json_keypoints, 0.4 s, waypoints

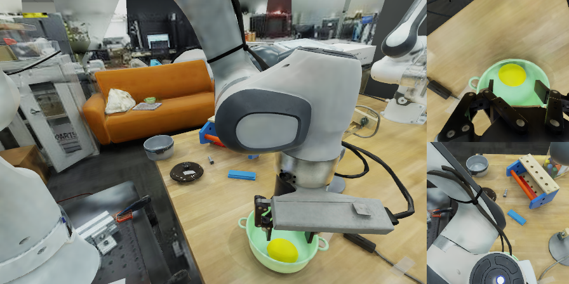R 410 -193 83, 0 0 -100, -79 61 0, 74. Camera 165 -338 455, 44 75 -49, 85 -53 -5
{"arm": {"points": [410.0, -193.1, 202.8, 447.4, -221.9, 82.9, 373.0, -164.0, 82.8]}}

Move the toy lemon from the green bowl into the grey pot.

{"arm": {"points": [409.0, -189.1, 148.7, 446.4, -218.0, 28.7, 371.8, -159.9, 28.7]}}
